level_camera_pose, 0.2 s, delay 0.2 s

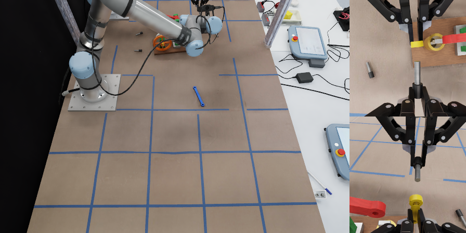R 146 865 1143, -12 58 80, 99 1 14, 11. L 141 824 1226, 1 100 -9, -100 1 -6, 13. Camera 1018, 0 86 51, 100 0 0
R536716536488558580599501514011 L535706556501600491400501494013

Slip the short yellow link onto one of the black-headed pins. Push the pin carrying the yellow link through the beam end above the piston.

R537716538488557581599500515000 L534704555501599490401500485000
